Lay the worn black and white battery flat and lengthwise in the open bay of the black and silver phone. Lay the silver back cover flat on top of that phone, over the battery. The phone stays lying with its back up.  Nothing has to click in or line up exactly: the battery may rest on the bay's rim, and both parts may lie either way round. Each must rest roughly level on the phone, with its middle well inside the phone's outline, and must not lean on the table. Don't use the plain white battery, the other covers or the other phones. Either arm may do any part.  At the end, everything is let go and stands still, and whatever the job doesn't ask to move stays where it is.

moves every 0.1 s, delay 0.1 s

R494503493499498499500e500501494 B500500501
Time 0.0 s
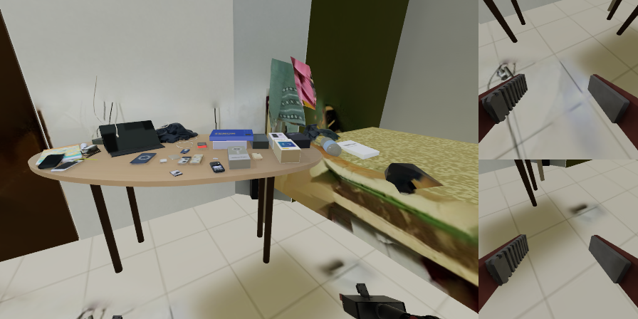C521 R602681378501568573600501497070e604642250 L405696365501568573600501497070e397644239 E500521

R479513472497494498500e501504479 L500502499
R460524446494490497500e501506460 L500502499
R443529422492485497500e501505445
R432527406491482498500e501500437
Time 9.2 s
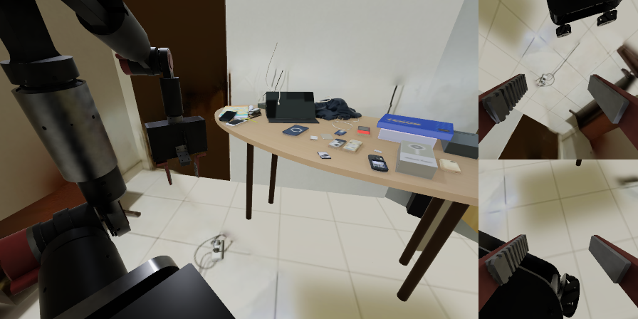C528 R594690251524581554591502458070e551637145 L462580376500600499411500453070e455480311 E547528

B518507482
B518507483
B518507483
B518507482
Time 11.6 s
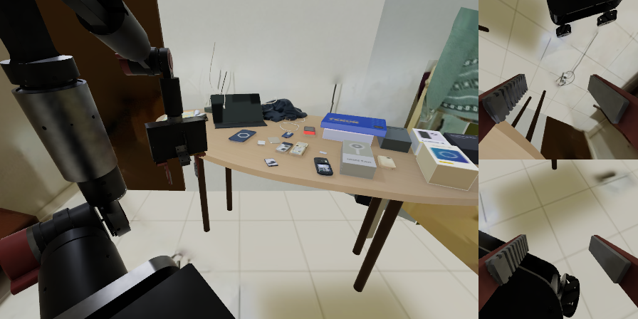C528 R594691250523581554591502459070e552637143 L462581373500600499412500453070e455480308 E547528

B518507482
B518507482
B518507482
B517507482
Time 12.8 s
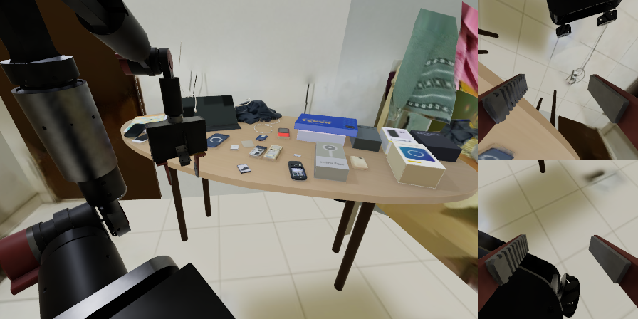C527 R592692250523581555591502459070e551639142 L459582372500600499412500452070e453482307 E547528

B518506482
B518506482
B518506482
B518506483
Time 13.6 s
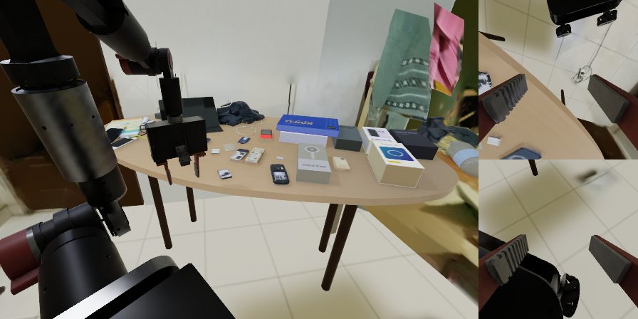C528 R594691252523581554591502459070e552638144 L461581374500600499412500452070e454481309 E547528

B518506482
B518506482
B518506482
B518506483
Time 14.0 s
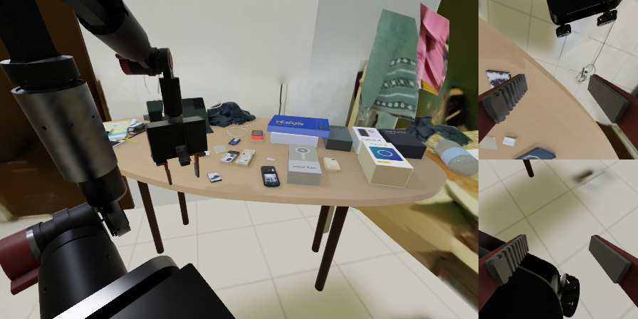C528 R597689253523581554591502459070e555635146 L464579376500600499412500452070e458478311 E547528

B518506483
B518506483
B519506482
B519506482
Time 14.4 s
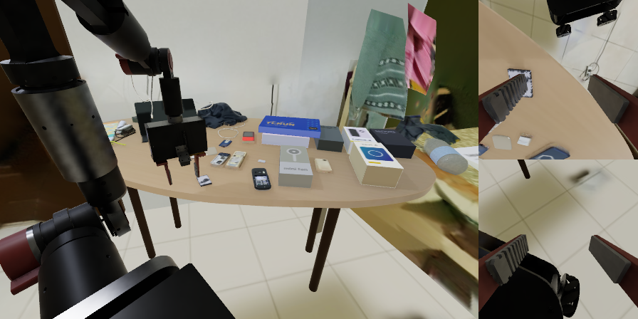C528 R595692251523581554591502459070e553638144 L462582374500600499412500452070e456481309 E547528

B519506482
B518506482
B513504487
B509502492
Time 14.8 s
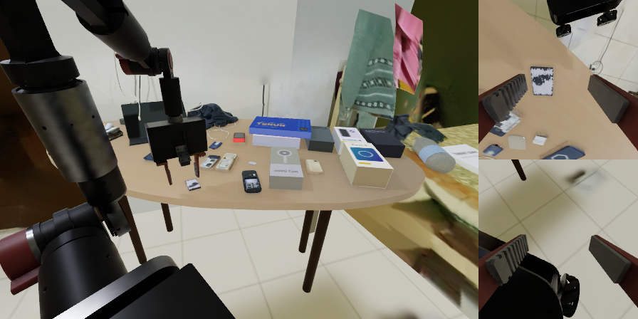C528 R594688253524581554591502458070e551634146 L463577377500600499412500453070e455477311 E547528

hold
hold
hold
hold
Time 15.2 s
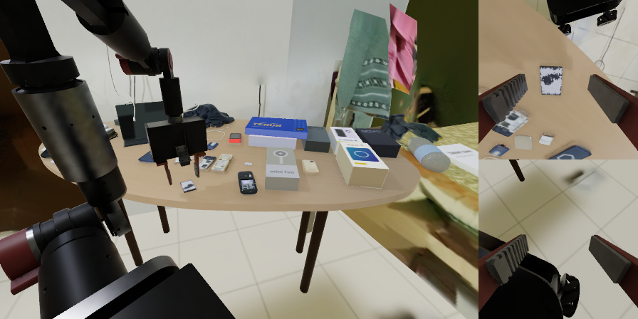C528 R591695254523581554591502459070e549642147 L458585377500600499412500452070e452485312 E547528

hold
L500503503500500500485
L500506506500501500485
L500505504500501500493
L500504504
L500505505
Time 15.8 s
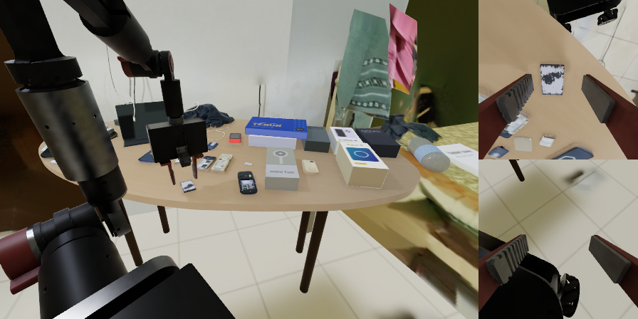C528 R591695254523581554591502459070e549642147 L458587378500600499412500453056e452485314 E547528

L500505505
L500505504500501500500
L501505503
L501505503
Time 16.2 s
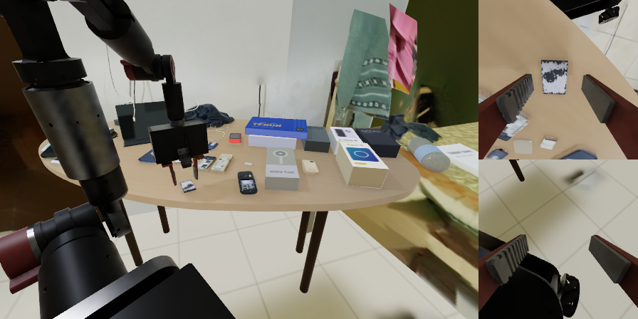C528 R591695254523581554591502459070e549642147 L458589380500600499412500453056e452485317 E547528

L500505503500501500500
L500504502
L500504501
L500504501
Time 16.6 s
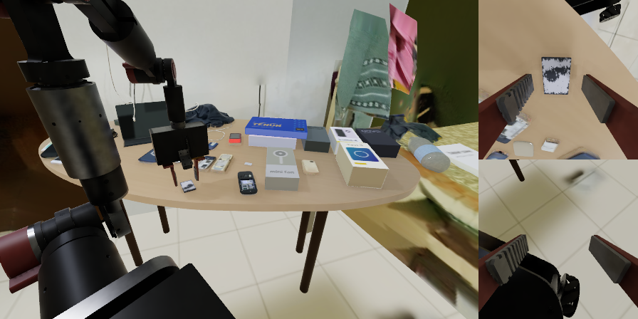C528 R591695254523581554591502459070e549642147 L458591381500600499411500454056e452485318 E547528

L500504501
L500504501500501500500e495499503
L500503501e494499502
L500503500
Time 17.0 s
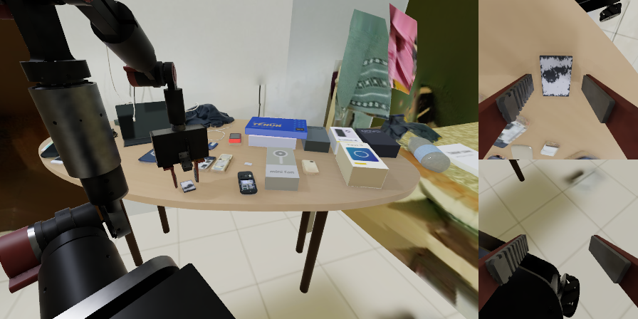C528 R591695254523581554591502459070e549642147 L458592382500600499411500454056e451486320 E547528

L500504500
L500504500
L500504500
L500504500
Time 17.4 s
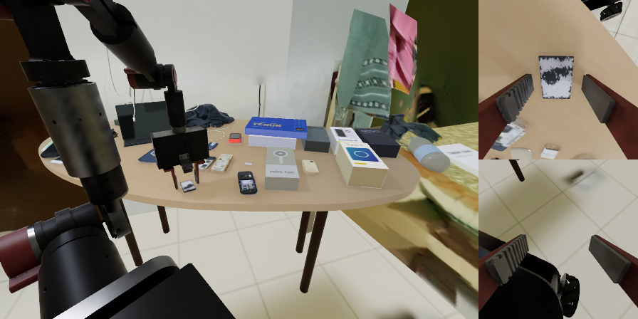C528 R591695254523581554591502459070e549642147 L458593382501600499411500454056e451485320 E547528

L500503500
hold
hold
hold
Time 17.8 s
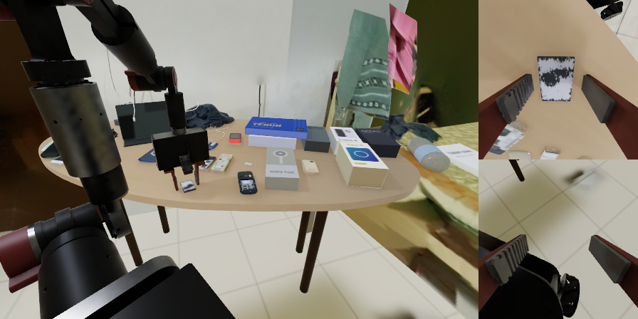C528 R591695254523581554591502459070e549642147 L458594382500600499411500454056e451486321 E547528

hold
L500500500500500500495
L500500500500500500495
L500500500500500500490
L500500500500500500490
L500500500500500500490
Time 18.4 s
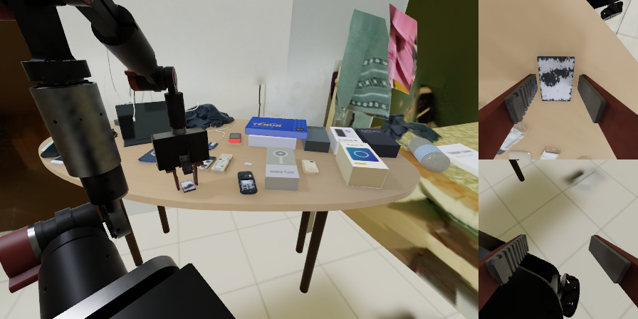C528 R591695254523581554591502459070e549642147 L458594382500600499411500454045e451486321 E547528

L500500500500500500490
L500500500500500500490
L500500500500500500490
L500500500500500500495
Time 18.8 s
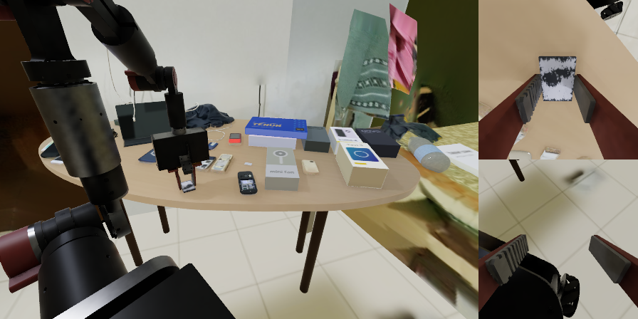C528 R591695254523581554591502459070e549642147 L458594382500600499411500454035e451486321 E547528

L500500500500500500495
L500495500500500500495
L500489500500500500505
L500486500
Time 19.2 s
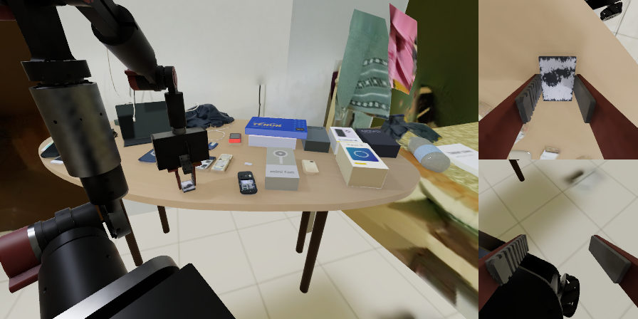C528 R591695254523581554591502459070e549642147 L458593382501600499411500454036e451485320 E547528

L500486500
L500487500
L500487500
L500492500
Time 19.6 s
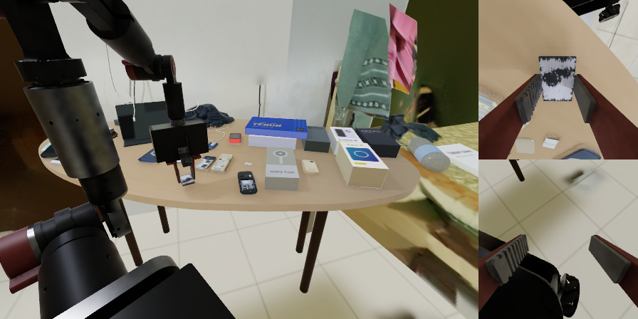C528 R591695254523581554591502459070e549642147 L458587382501600499411500455036e450485318 E547528

L500498500
hold
hold
L508498504501502500500e504501501
L529494511502507501500e515504505
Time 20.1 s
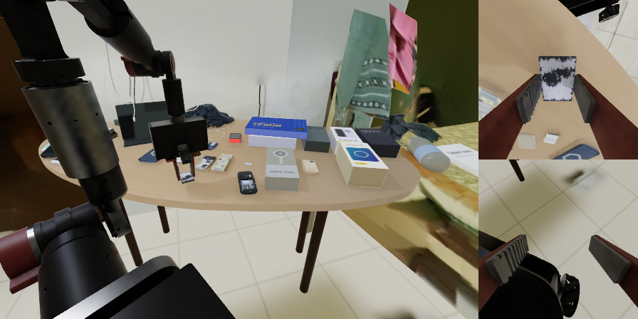C528 R591695254523581554591502459070e549642147 L459586383501600500410500456036e453486318 E547528

L557493515502513502500e528509509
L580498509501517502500e536513513
L589504497499519500500e537516512
L580508486497517499500e531515510
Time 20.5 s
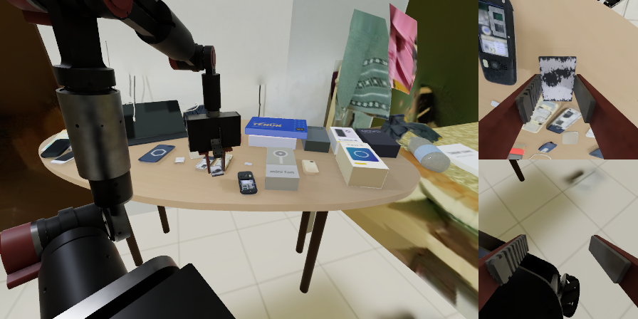C528 R591695254523581554591502459070e549642147 L490584386500600502403500477036e462489321 E547528

L553508485497511499500e520510506
L521504493499505500500e508504502
L503501499
hold
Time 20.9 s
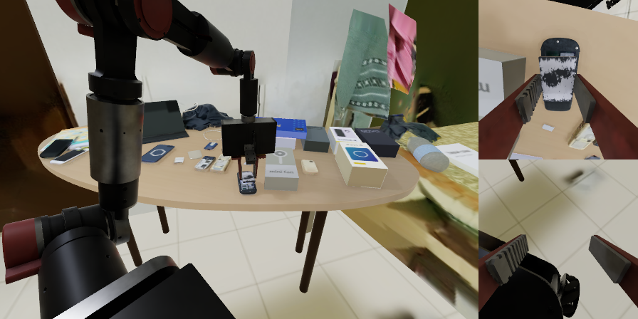C528 R594691252523581555591502460070e553638145 L505583380500600499401500487036e471489321 E547528

hold
hold
L500502499
L500503499499501500500
L500503499
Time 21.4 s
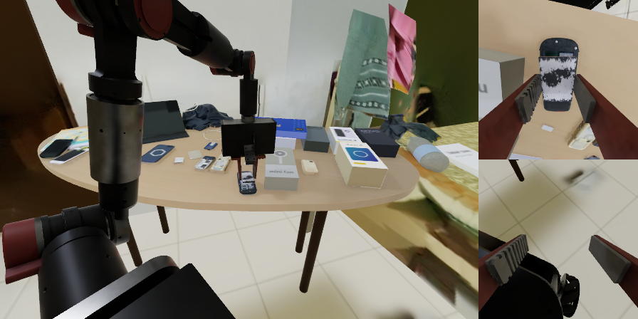C528 R594691252523581555591502460070e553638145 L505583379500600499401500487036e471489321 E547528

L500503499500501499500
L500504499500502499500
L500504499
L500503500
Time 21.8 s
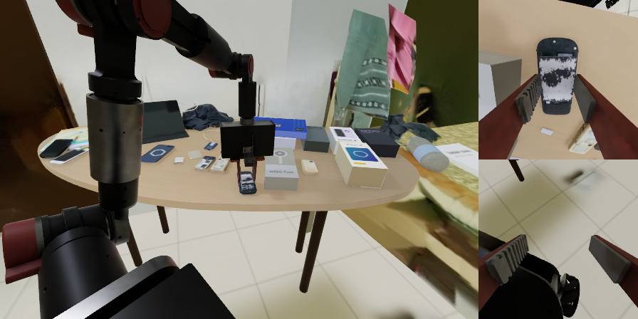C528 R594691252523581555591502460070e553638145 L504584379501600499401501489036e471489321 E547528

L500503500
L500504499
L499504499
L499504499
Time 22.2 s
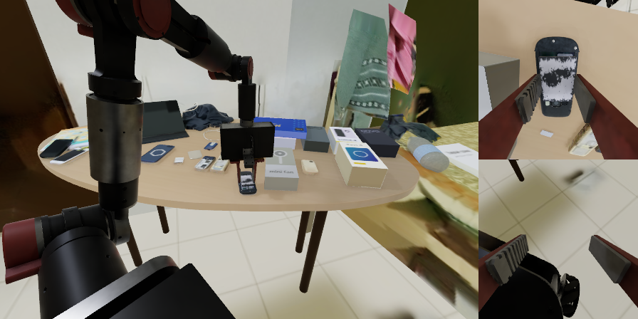C528 R594691252523581555591502460070e553638145 L504586379501600499401501489036e471489322 E547528

L500503499
hold
hold
hold
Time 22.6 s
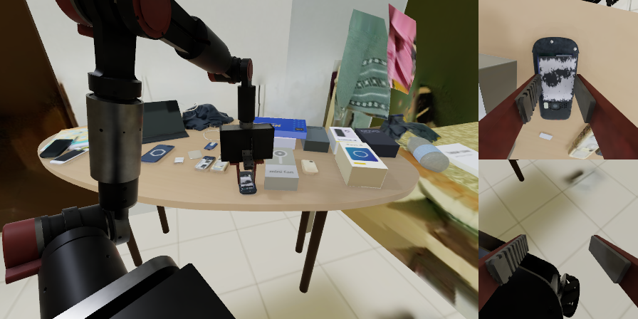C528 R594691252523581555591502460070e553638145 L504586379501600499401501489036e471489321 E547528

hold
L501500499500501501500
L503500499501502501500
L502500499
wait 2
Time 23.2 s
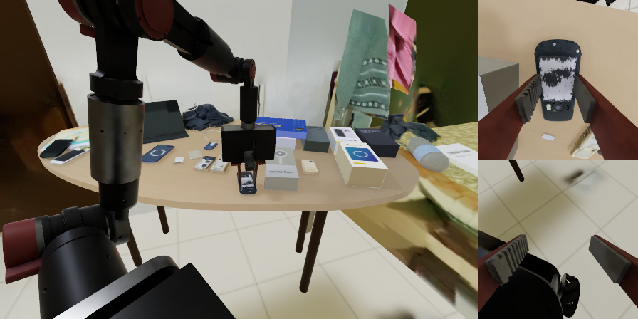C528 R594691252523581555591502460070e553638145 L505587378500600499400500490036e472489321 E547528

hold
L500499501500500500519
L500499500500500500519
L499496500500500500512
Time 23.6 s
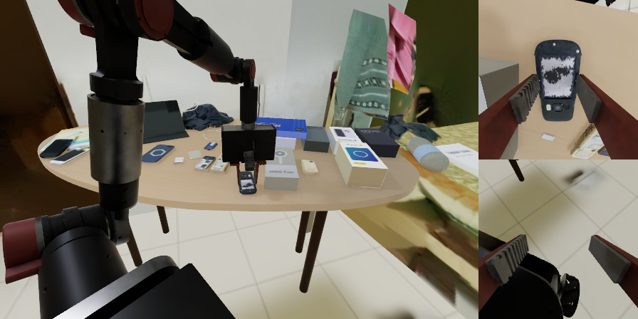C528 R594691252523581555591502460070e553638145 L505587378500600499400500490053e471489321 E547528

L499491500
L498489500
L498490500
L498490500
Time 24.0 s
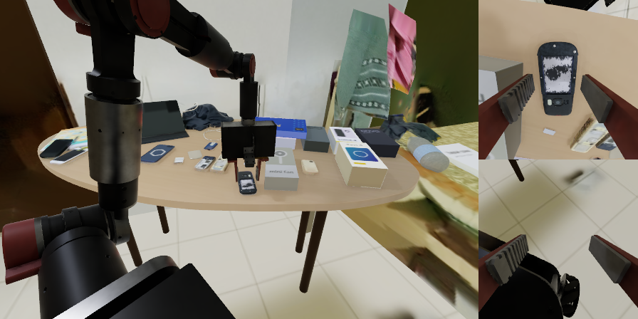C528 R594691252523581555591502460070e553638145 L505583378500600499400500491054e471488320 E547528

L498490500
L499494500
L500498500
hold
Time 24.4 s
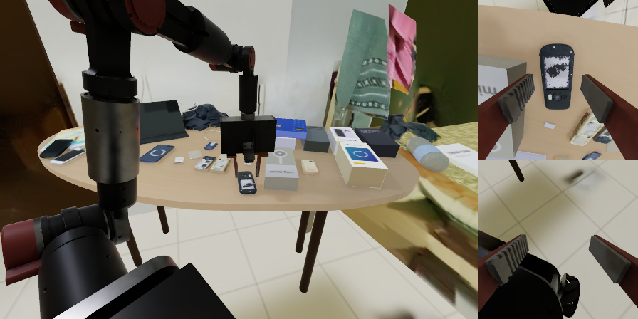C528 R594691252523581555591502460070e553638145 L505580378500600499400500492054e470488320 E547528

hold
L498498507e498500506
L493492526500498498500e492501521
L482488550500495496500e484503538
L466489569500493495500e478508553
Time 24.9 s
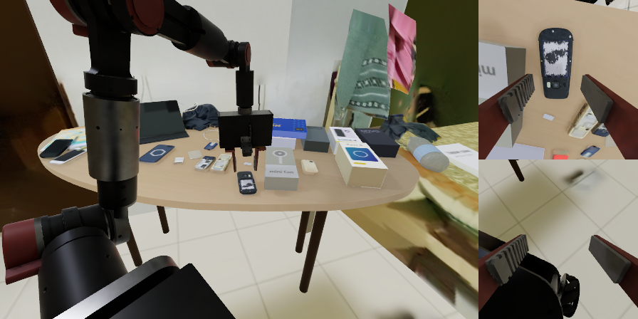C528 R594691252523581555591502460070e553638145 L502577386502600500401502489054e467488326 E547528

L448496579500490497500e472514561
L431506580500488499500e469521564
L420516572499488502500e468527560
L420522557498488504500e471530552
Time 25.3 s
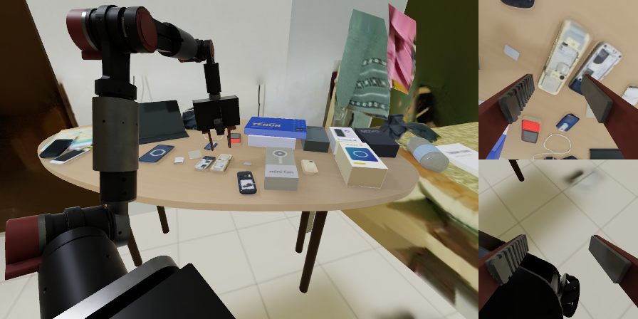C528 R594691252523581555591502460070e553638145 L474577423505600502404505473054e455496351 E547528

L431522539497490504500e476527539
L456516521498493503500e485518523
L483507507499497501500e494507508
L497501501
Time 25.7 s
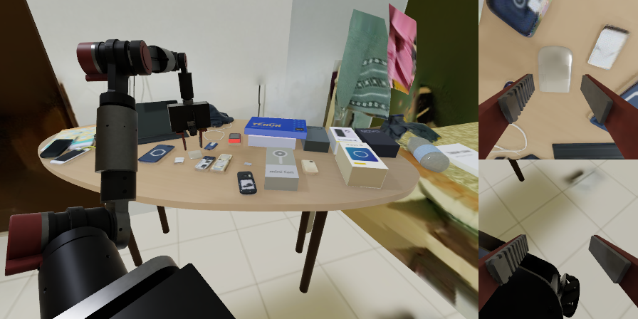C528 R591695254523581554591502459070e549642147 L452588436500600499407500463054e445508366 E547528

hold
hold
hold
L502503500500501500516
L504505499500502500516
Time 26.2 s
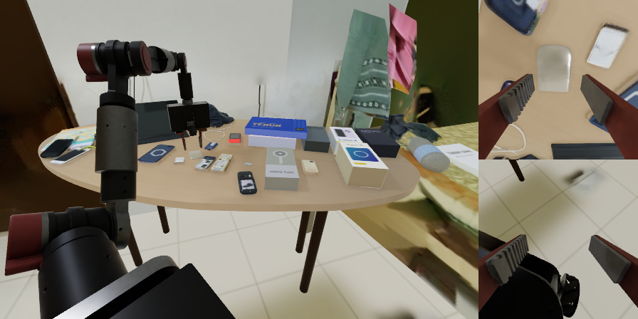C528 R591695254523581554591502459070e549642147 L453588436500600499407500463058e445508367 E547528

L504506499500502500508
L503505499
L502504499501501500500
L502504500501502500500
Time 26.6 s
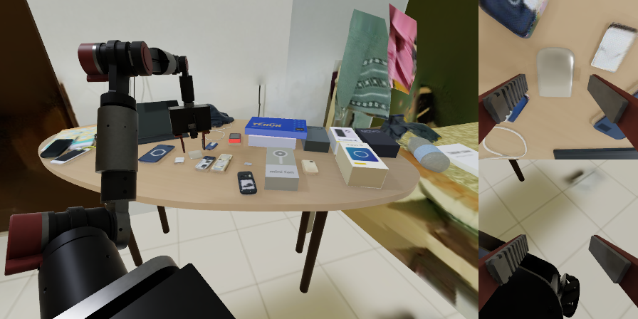C528 R591695254523581554591502459070e549642147 L454591435500600499406500466069e446508367 E547528

L501504500
L501504500
L501504500500501500500
L501504500
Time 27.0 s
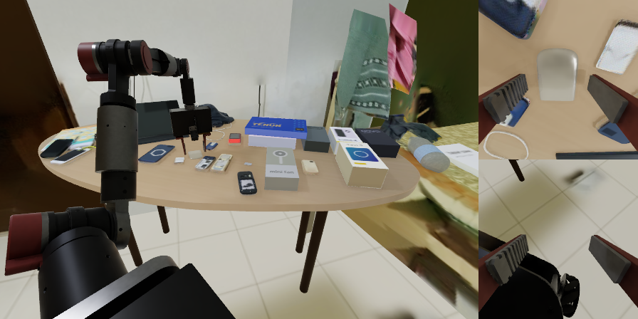C528 R591695254523581554591502459070e549642147 L455592435501600500405500467069e446507366 E547528

L501504500
L500503500
L500503500
L500504500
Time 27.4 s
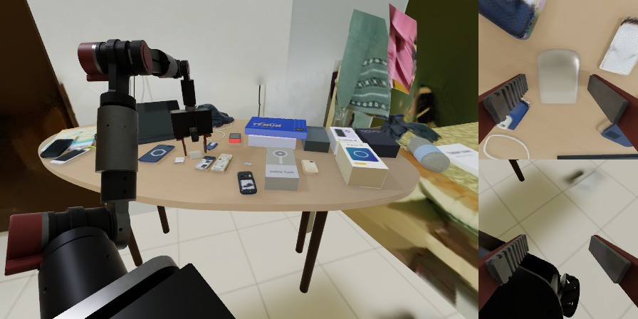C528 R591695254523581554591502459070e549642147 L455593435501600500405501468069e446508366 E547528

L500504500
L500504500
L500504500
hold
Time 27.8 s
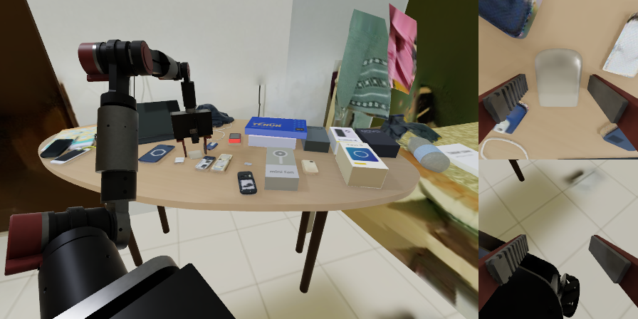C528 R591695254523581554591502459070e549642147 L455595435500600500405500468069e446508366 E547528

hold
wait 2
L500500500500501500495
L500500500500501500495
L500500500500500500490
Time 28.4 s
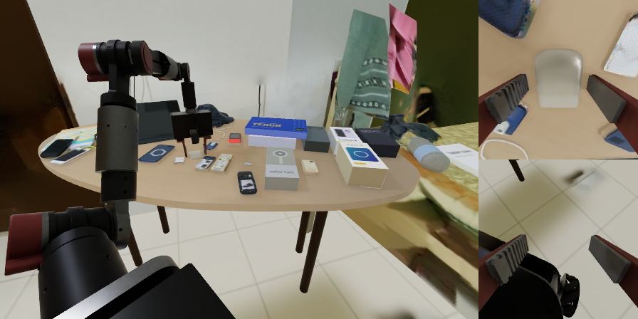C528 R591695254523581554591502459070e549642147 L455595435500600500405500468065e446508366 E547528

L500500500500500500490
L500500500500500500490
L500500500500500500490
L500500500500500500490
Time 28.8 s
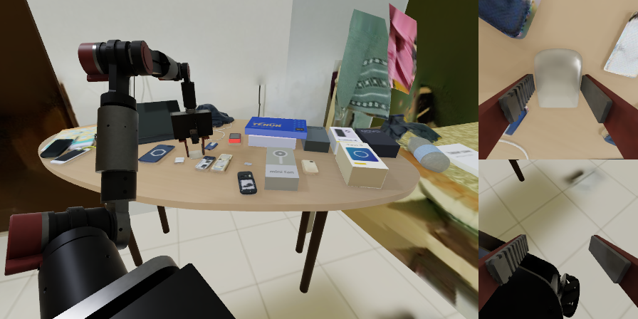C528 R591695254523581554591502459070e549642147 L455595435500600500405500468052e446508366 E547528

L500500500500500500490
L500500500500500500490
L500500500500500500495
L500500500500500500495
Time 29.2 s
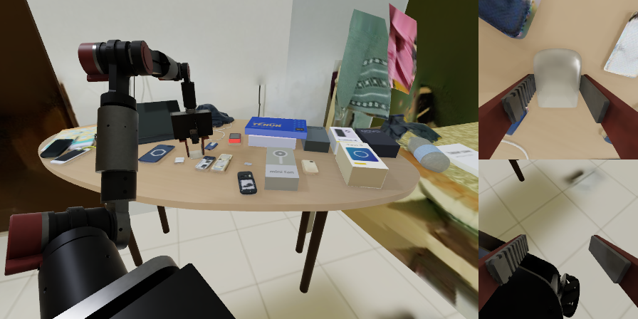C528 R591695254523581554591502459070e549642147 L455595435500600500405500468050e446508366 E547528

L500495500500500500495
L500489500500500500505
L500487500
L500487500
